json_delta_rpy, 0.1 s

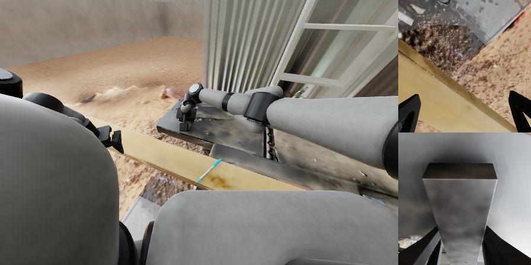R 599 127 14, 31 -3 -95, 9 100 0, 37. L 280 369 144, -1 0 -100, -41 91 0, 89. Base. Camera 65 61 476, 69 0 -72, 0 -100 0

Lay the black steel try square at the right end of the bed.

{"right": {"position": {"x": -1.2, "y": 0.1, "z": 1.7}, "rotation": {"roll": 0.1, "pitch": 0.3, "yaw": -0.2}, "grip": 0.00}}
